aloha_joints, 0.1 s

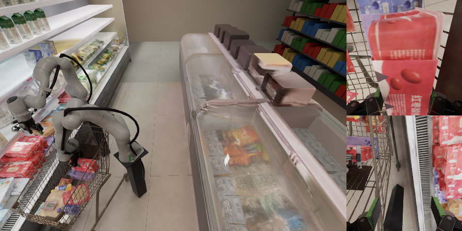R joints 17 -1 11 -127 0 125 -10, 459 -157 433, -1 0 -100, 63 -78 0, 86. L joints -18 36 -20 -134 21 154 1, 306 97 128, -20 9 -98, -82 -55 12, 69. Camera 408 1348 1426, -57 -54 -62, -69 72 0
[-0.316, 0.626, -0.356, -2.347, 0.366, 2.683, 0.021, 0.78, 0.294, -0.024, 0.196, -2.225, 0.004, 2.188, -0.183, 0.99]

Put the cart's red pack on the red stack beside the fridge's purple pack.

[-0.115, 0.303, -0.551, -2.461, 0.161, 2.494, 0.208, 0.66, 0.294, -0.024, 0.196, -2.225, 0.004, 2.188, -0.183, 1.00]
